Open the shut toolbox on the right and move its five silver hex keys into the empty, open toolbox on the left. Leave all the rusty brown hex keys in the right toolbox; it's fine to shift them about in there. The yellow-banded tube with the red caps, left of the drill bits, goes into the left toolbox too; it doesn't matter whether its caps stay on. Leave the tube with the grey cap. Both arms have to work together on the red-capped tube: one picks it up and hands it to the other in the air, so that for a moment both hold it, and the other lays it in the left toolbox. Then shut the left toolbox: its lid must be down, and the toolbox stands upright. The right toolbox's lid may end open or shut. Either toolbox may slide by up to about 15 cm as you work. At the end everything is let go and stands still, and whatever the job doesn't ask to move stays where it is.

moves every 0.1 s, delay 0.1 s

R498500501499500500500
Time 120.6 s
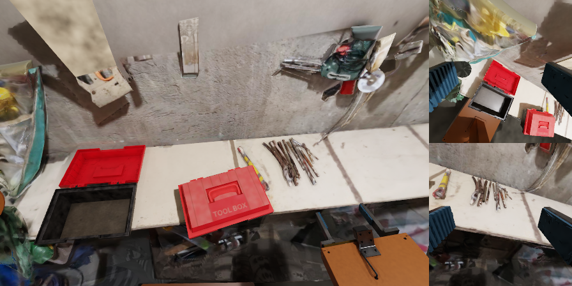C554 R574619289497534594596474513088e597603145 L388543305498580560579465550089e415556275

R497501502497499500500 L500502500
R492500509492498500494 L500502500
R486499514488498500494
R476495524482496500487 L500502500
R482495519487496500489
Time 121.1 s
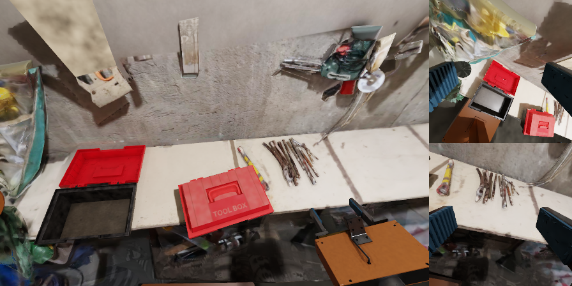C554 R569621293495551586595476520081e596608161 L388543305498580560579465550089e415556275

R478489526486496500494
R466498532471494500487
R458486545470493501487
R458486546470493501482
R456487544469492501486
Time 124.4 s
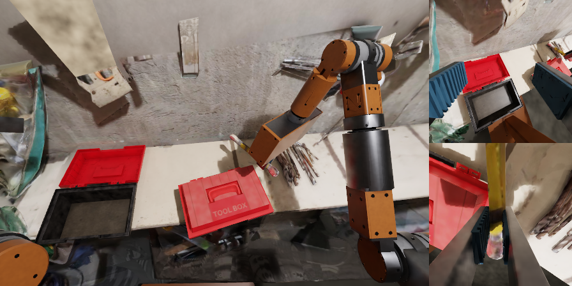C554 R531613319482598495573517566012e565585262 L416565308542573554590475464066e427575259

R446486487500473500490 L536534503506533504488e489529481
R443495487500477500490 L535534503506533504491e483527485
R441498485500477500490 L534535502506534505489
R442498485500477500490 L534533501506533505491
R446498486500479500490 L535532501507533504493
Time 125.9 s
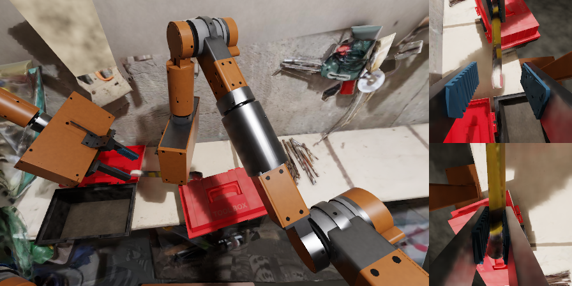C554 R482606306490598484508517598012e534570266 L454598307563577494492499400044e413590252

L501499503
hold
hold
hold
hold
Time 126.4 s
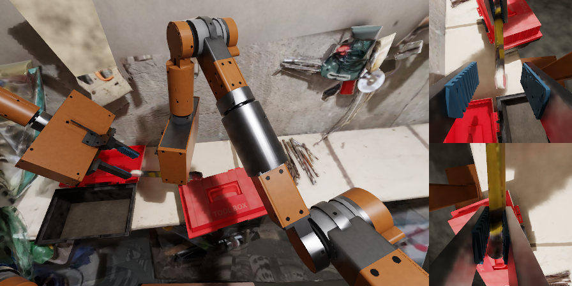C554 R482606306490598484508517598012e534570266 L454598308563577495492500400044e414590252

L503505500500499503494
L506510499501499506494
L512516499501499510492
L515522498501499513493
L513516498501500510494
L508511498500500506500
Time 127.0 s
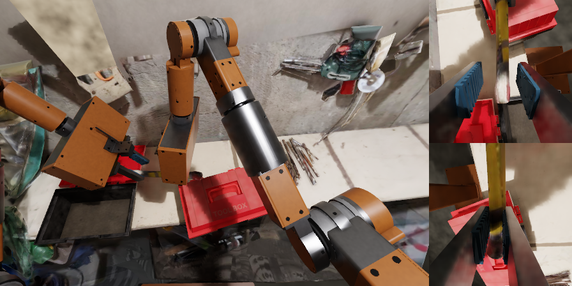C554 R482606306490598484508517598012e533570266 L459605308550587498494501400034e416591250

Re494500497 L504505499500500503473
Re494500497 L501501500500500501474
L500500500500499500484
L500500500500499500494
L500500500500500500494
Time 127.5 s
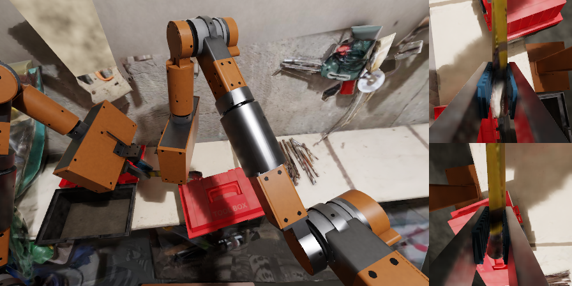C554 R482606306490598484508517598012e533570265 L461607308546589498494501400013e417591250

L500500500500500500494
hold
hold
R500500500500499500525
R500500500500499500525
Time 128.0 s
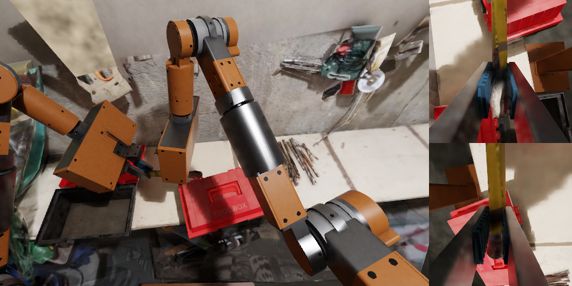C554 R482606307491598484508517598015e532570265 L461607308546589498494501400013e417591250

R500500500500500500518
R500500500500500500506
hold
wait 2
R503489501 L494501499501499500490
R505478501 L489502499503499501490
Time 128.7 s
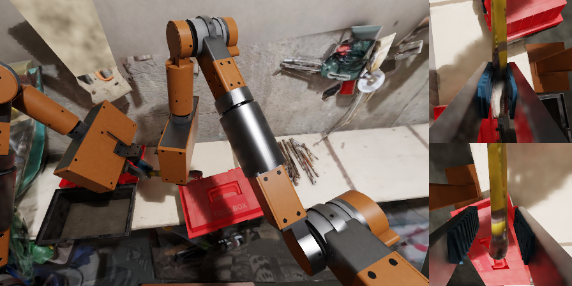C554 R483606306491598483508517598036e533572264 L460607308547588499495501400013e416592249

R516485488515497501505 L474505497506498502490e480515490
R528496474529494501505 L461507494510497502490e472522484
R535507463534494501507 L451511490513496503490
R537510460536493502505e545566449 L445513487514495504490
R538512457536493501508e556560443 L444514482513495504490
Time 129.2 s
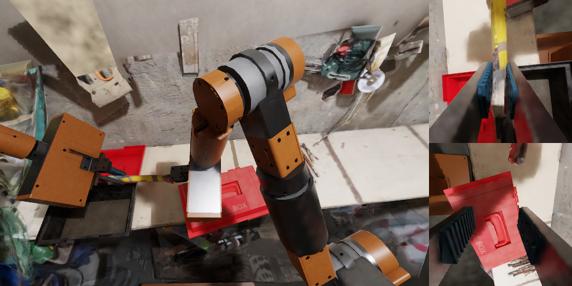C554 R495601295487596526499474597045e547590252 L442610305542589517500519402013e405602239

R539511456535493501506 L446514478512496504490
R534517464535493501507 L449515474513496504490
R529523471536493501505 L450516471513496504490
R521533481531494499500 L464526476508497503490
R513541491527494498500 L478534484504498502490
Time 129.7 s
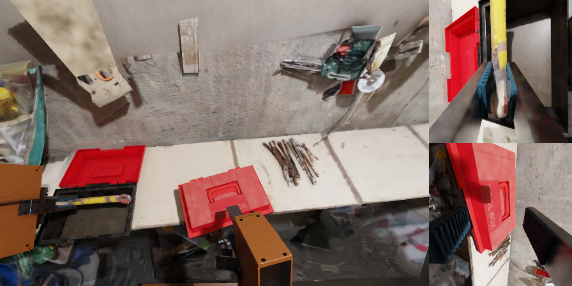C554 R511607279476555580493417555056e588613218 L415618293534584542505543410013e387615213

R504531495518495499500 L490532491
R504524497508498498500e515500455 L498528495
R501509501504500500500e499504462 L500522498
R502506497 L500519498
L500510499500500500514
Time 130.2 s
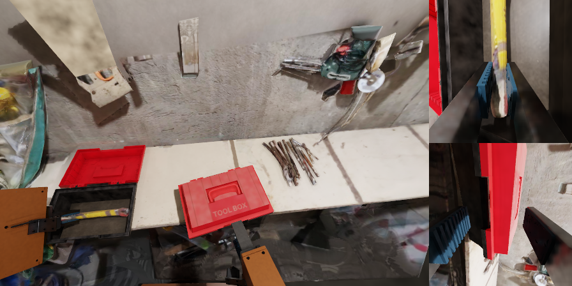C554 R513619278473535590490406533056e608612195 L411632290533583545505546411013e383618196

Re499501494 L500503499500500500514
Re499501494 L500500500500500500508
hold
hold
hold
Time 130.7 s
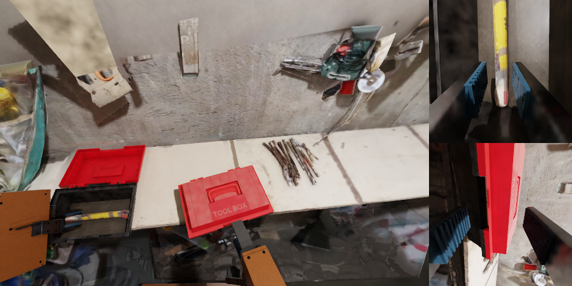C554 R513618278473534590490406533056e607612193 L412634290533583545506545411025e383618195

L500490500
L500480500
L507464503498500500500
Re496502486 L513452505495499500500
Re496502484 L535467514484498502500
R501502499 L556486521474498503500
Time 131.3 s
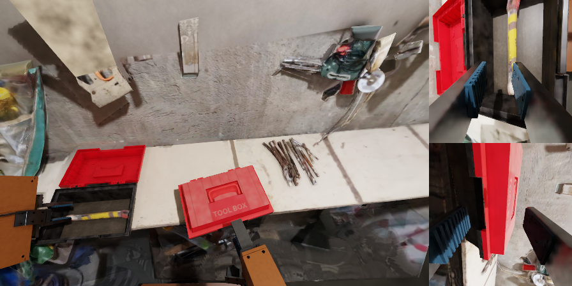C554 R513618278472534590490406532056e607612191 L415620290531588536507536407025e388615212

L553490520477499502496
L543492516481499502500
L527494510488499501500
Re497501489 L514497505495500500500
Re497501491 L505499501
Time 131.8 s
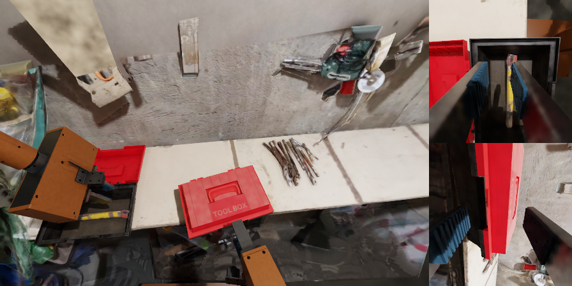C554 R513618278473534590490406532056e606612190 L437616298527596505508503400023e408601241

hold
hold
hold
hold
hold
hold
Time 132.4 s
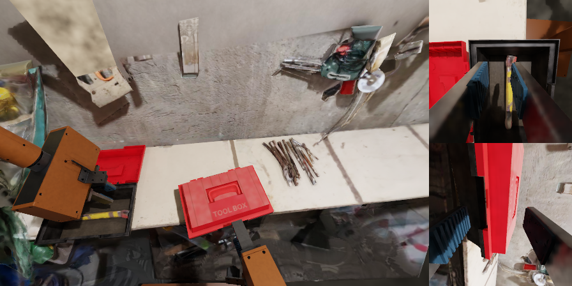C554 R513618278473534590490406532056e605613188 L437616298527596504508502400023e409600241

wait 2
R497503508
R494506516
R494504517500501500500
R495502516e489504506
R496502513
R498501511
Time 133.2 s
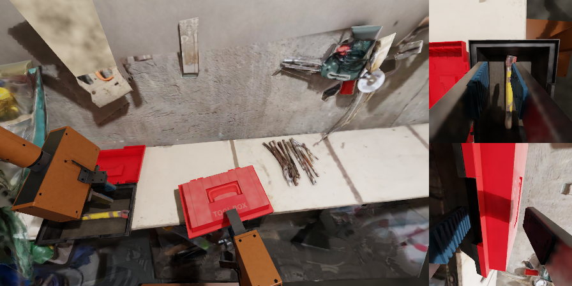C554 R511620285473534590490406533056e602614192 L437616298527596504508502400023e409600241

R499500506
R499499502
R500498499
R501497497
R501491498
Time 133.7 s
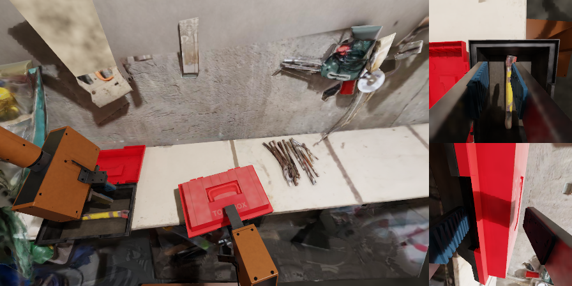C554 R510620287473534590490406533056e601614193 L437616298527596504508502400023e409600241

R500485500
R499483501
R499483502
R498484508501501501490
R496484514501501501490
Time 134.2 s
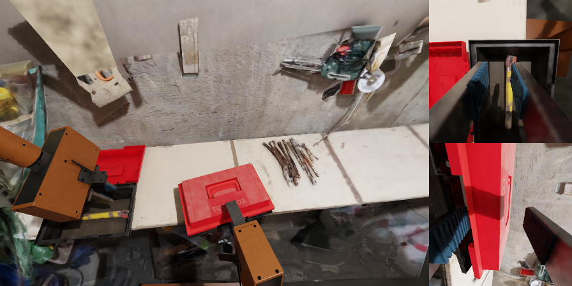C554 R510613288474535590490406533054e599615197 L437616298527596504508502400023e409600241

R494486520500500500489
R493487525500500500492
R496491516
R499497504
hold
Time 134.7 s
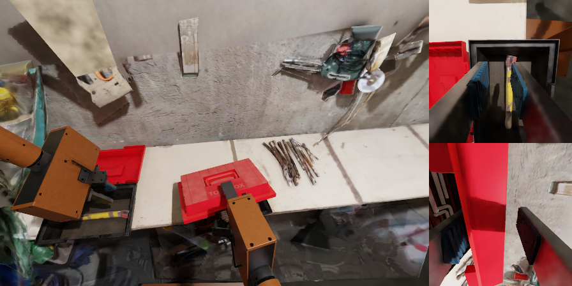C554 R508607297474534591491406532042e594615206 L437616298527596504508502400023e409600241

hold
R499496506498500499500
R498492513496500499500
R495484521492500498495
R493482526487500496495
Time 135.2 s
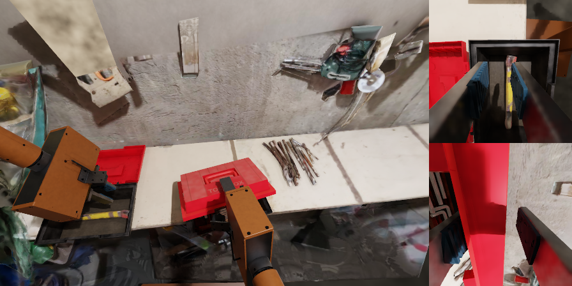C554 R507606299475540588489408539041e590614213 L437616298527596504508502400023e409600241

R491481530486500497500
R490482533487500497500
R490487535486500497500
R490491536486500497500
R489496535486500496494
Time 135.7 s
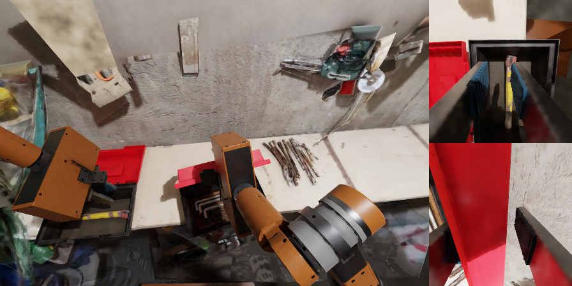C554 R502600316479565573482424562038e571605240 L437616298527596504508502400023e409600241

R490500535486500496494
R491504532485500496495
R492507529483500496500
R492510525483500496500
R493511522484500496500
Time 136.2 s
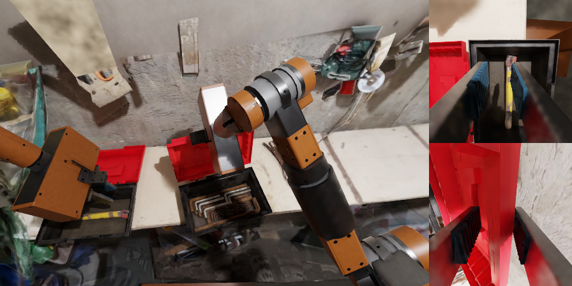C554 R498603333486585550476448582032e558589259 L437616298527596504508502400023e409600241

R495501513491500497509
R499491505498501499509e487492503
R501482497500500500508e489497499
R502477491
R505466484
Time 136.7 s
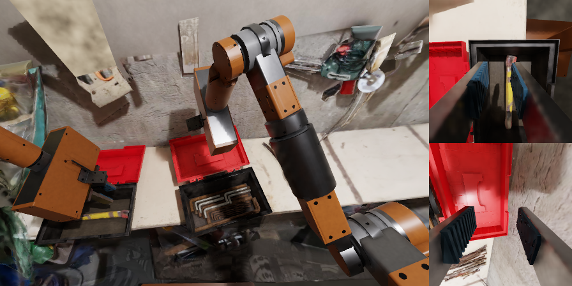C554 R497600336489591539475460588043e551581265 L437616298527596504508502400023e409600241

R508455479
R527470472499505510500
R545489467498509520500e525534477
R554501466497510521500e529541468 L506500501499499500500
R555506465497510521500 L511499502
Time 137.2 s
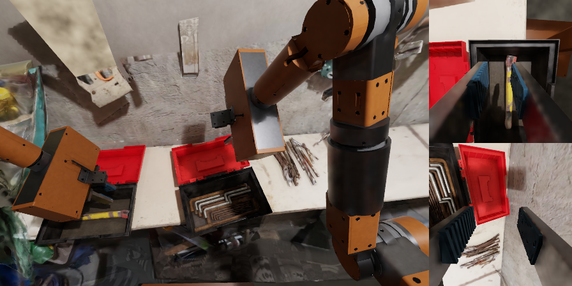C554 R511586322475589538490458590044e557585261 L438616298527596503508501400023e410600241

R556507465497511521500 L527496503500498500500
R556507464496511521500 L542495504500496499500
R555508464496510521500 L554495504500496499500
R554508464496510521500 L559495504500496499500
R544518458496512523500 L561495504500496499500
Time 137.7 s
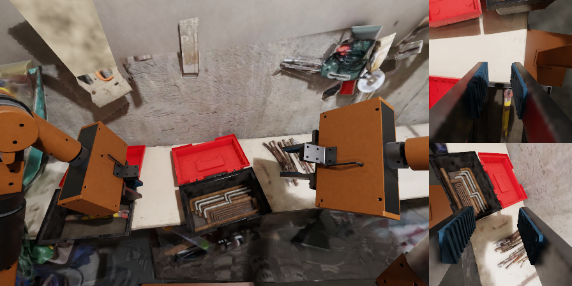C554 R540588302447575539522467592044e569603240 L457614300528596505515500401023e421596242

R533526452496513526500e499534423 L560497505500495499500e522486504
R513537450495512525500e480530409 L560499505500495499500e517485507
R496544451495512523500 L558501505500496500500
R488539457495509520506 L552502504500496499500
R487533466496506516506 L544501503500497499500e510485509
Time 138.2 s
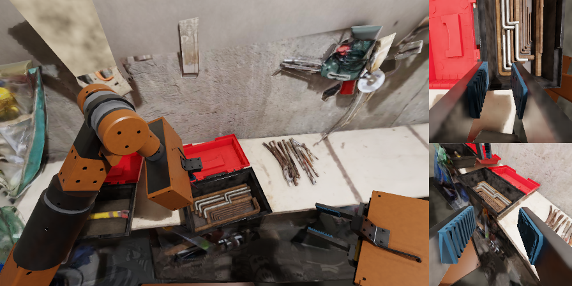C554 R549604278428550549551490585046e563616201 L490614304529595508525500403023e434588244

R491520479497504509500 L528500502e498490514
R494511489497502504500 L512501502
R498503497 L505500501
Le497499503
Le496500504
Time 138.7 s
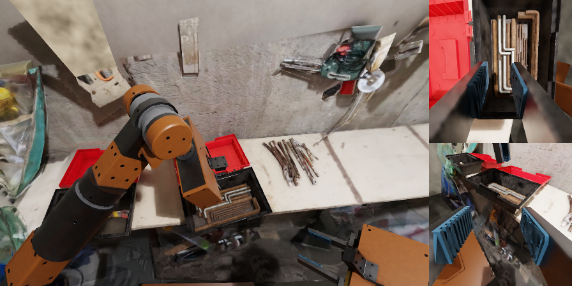C554 R546612270425543551556500583050e552616184 L501614305529595508527500404023e436584247

hold
hold
hold
L502508496500499500494
L503517493500499500494
L506531487500499500493e487516493
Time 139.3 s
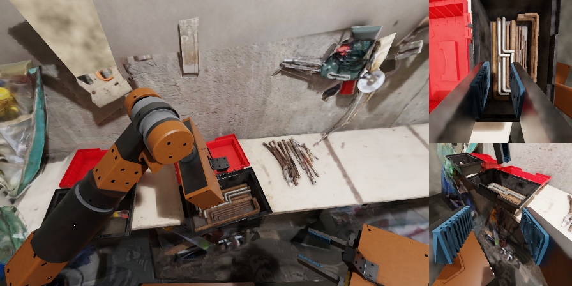C554 R546612270425543551556500583050e552616184 L501616304530595509527501404019e435585246

L508541483500498500495e483519491
L504537487
L501530493
L500522497
L499514499e489502505
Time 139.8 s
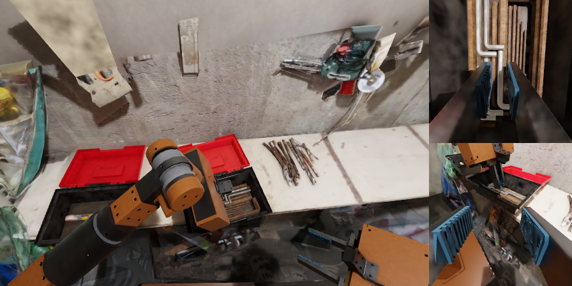C554 R546612270425543551556500583050e552616184 L504633299530595510529500404015e430592242

L499507500e490500507
L499502500
L500500500500500500486
L500500500500500500486
L500500500500500500492
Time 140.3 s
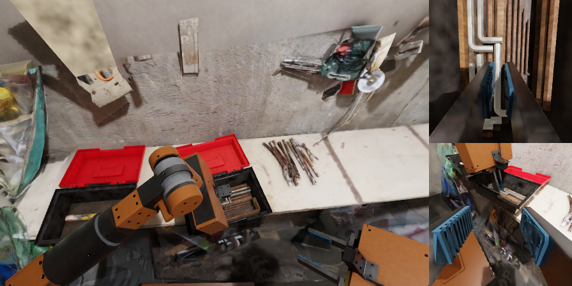C554 R546612270425543551556500583050e552616184 L504636298529595509529500404009e427593243

L500500500500500500492
L500500500500500500492
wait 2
L500492500
L499483500
L496469499
L493457498
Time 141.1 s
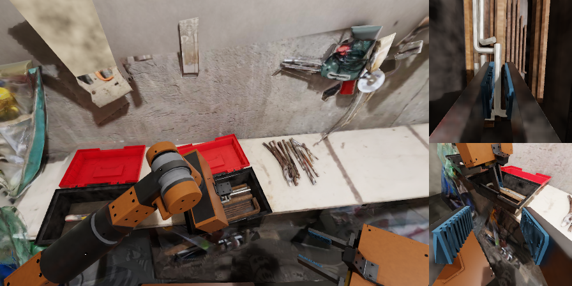C554 R546612270425543551556500583050e552616184 L503631298529595509529501404009e428592244

L495464500e496488516
L497475500e494490516
L496488501
L499497501
hold
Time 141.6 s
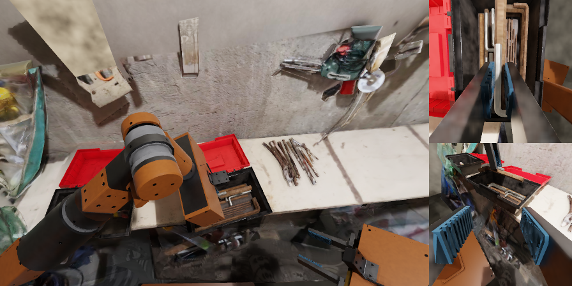C554 R546612270425543551556500583050e552616184 L501617298529595510529501404009e427588249

hold
L501507499500504500492
L503513497500509500492
L502519496500511500492
L502522496500512500492
L501523498500507501492
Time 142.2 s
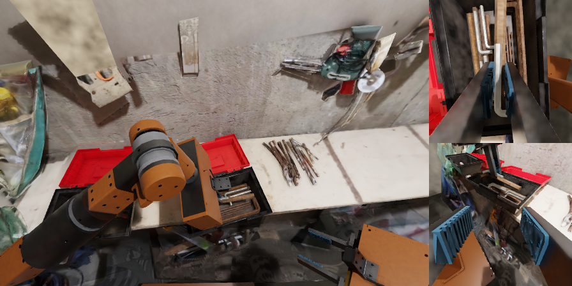C554 R546612270425543551556500583050e552616184 L502623297531595506516501401009e425588249

L500522500
L500518499
L499514499
L499510500
L500508500
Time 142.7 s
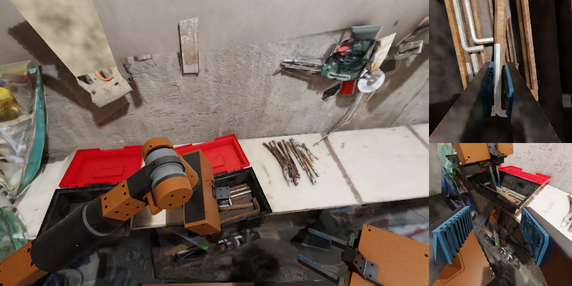C554 R546612270425543551556500583050e552616184 L503633296530595504512501401009e423591248

L500504500
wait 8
L500501500
hold
L500502500
hold
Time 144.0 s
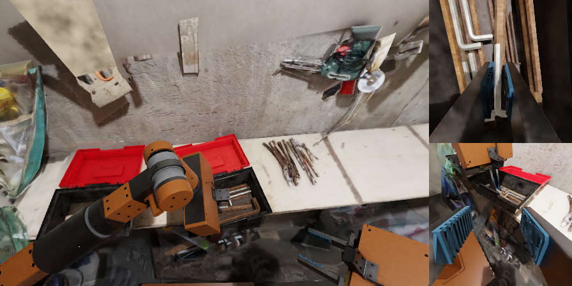C554 R546612270425543551556500583050e552616184 L503635296530595504512500401009e423591247

hold
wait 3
L500500500500500500514
L500500500500500500508
hold
hold
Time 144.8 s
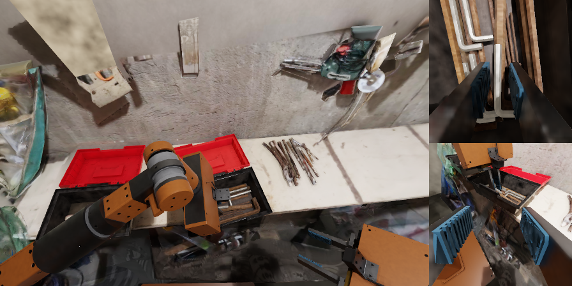C554 R546612270425543551556500583050e552616184 L503635296530595504512501401018e423591247

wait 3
L500497500
L500495501
L500497501
hold
L500500500500500500483
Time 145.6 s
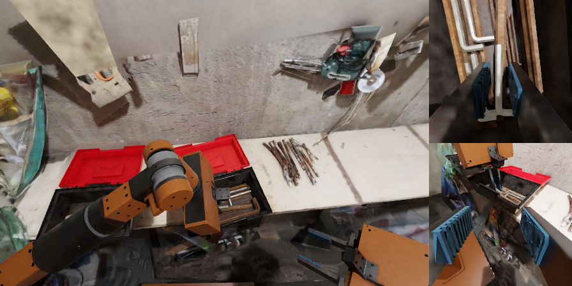C554 R546612270425543551556500583050e552616184 L503634296530595505512501401018e423591248

L500500500500500500483
L500500500500500500493
hold
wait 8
L500492500
L499485499
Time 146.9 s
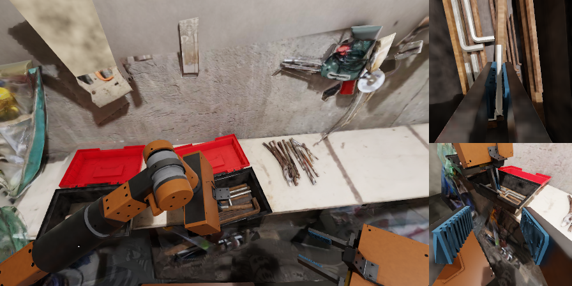C554 R546612270425543551556500583050e552616184 L503634296530595504512501401005e423591248

L497471499
L493461499
L495467500
L497478500
L498489500
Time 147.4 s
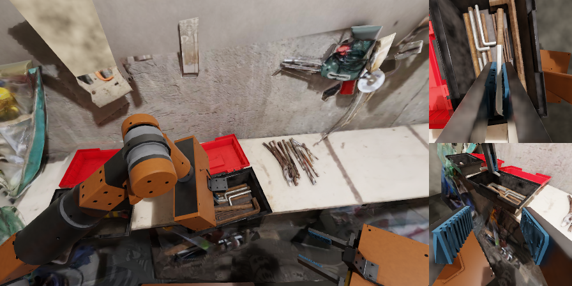C554 R546612270425543551556500583050e552616184 L500619295530595505511501401005e424587251

L500497500
hold
hold
L497500500
L494500499
L483500498
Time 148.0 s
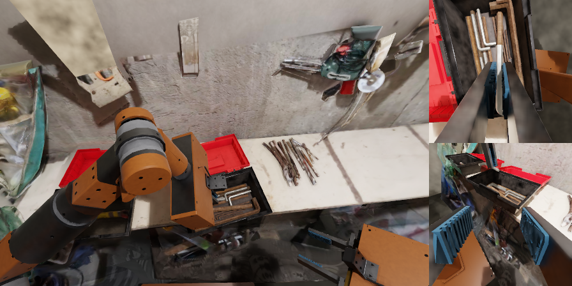C554 R546612270425543551556500583050e552616184 L499617295530595505511501401005e423588251

L472500497
L454501495
L441501493
L436502493500501500496
L435501493
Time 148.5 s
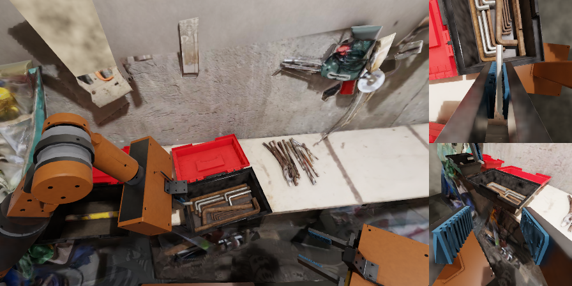C554 R546612270425543551556500583050e552616184 L477616292530595504511501401005e408595249

L434501494
L436501494500501500496
L435501494
L434501494
L446516494
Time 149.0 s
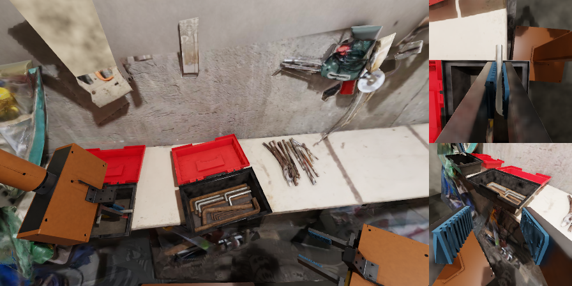C554 R546612270425543551556500583050e552616184 L442617288531595503509501400005e385601242

L459531495e468513470
L477537496e482513472
L495538498
L500530498
L499521498
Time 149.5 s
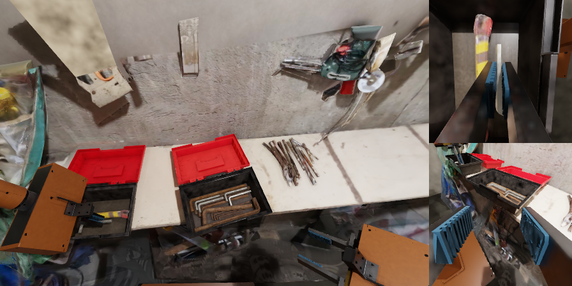C554 R546612270425543551556500583050e552616184 L428633286531595504510501400005e372607230

L499511499500501500514
L499503500500501500511
L500500500500500500505
hold
hold
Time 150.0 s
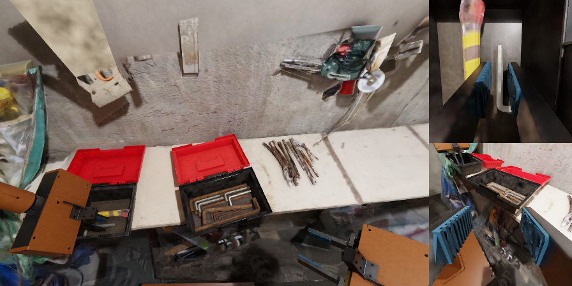C554 R546612270425543551556500583050e552616184 L427637286531595503509501400016e371608228

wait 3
L500491500
L500483500
L504466502
L508451502
L532466509501498500500
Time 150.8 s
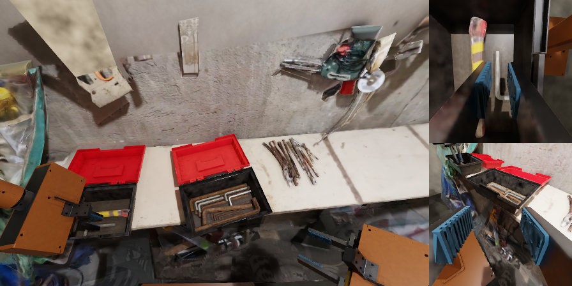C554 R546612270425543551556500583050e552616184 L428626285530595503509500400016e374606233

L555486515501496500500
L562495514500496500500e553494514
L562499513500495499500e552493510
L563500512500495499505
L561500513500496500505
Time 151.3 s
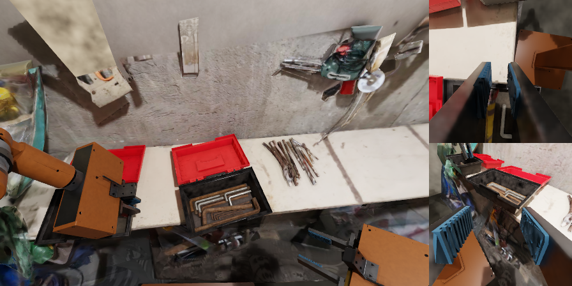C554 R546612270425543551556500583050e552616184 L456620293530595506518500402017e397601243

L562499513500496500500
L561500513500496500500
L559500512500496500500
L555500511500496500500
L539499507500497500505
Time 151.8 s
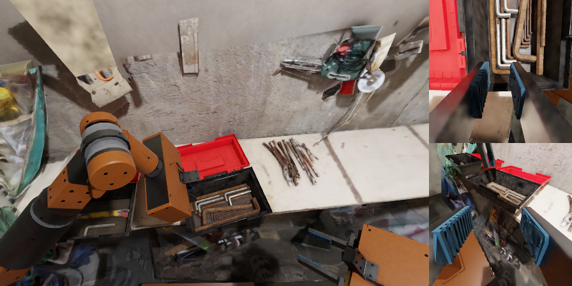C554 R546612270425543551556500583050e552616184 L489621301529595508526501403020e419592248

L522498504500499500505
L512499502
L506500501
L503500501e496496506
Le495498506
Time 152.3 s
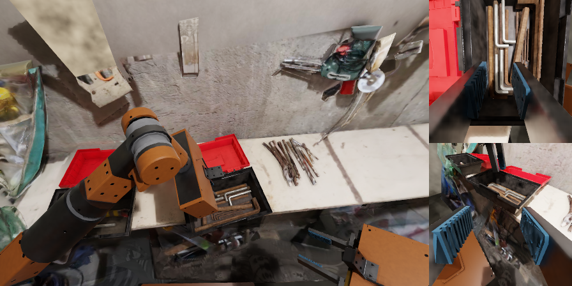C554 R546612270425543551556500583050e552616184 L499621302529595509528501404025e426588249

hold
hold
hold
L501512501500499500500
L501524502
L499530501
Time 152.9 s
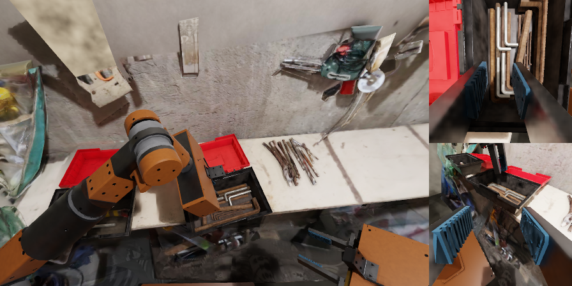C554 R546612270425543551556500583050e552616184 L499623304530595510529501404025e425588250

L499531500
L499524499
L499516499e493502501
L500508500e494500503
L499503500
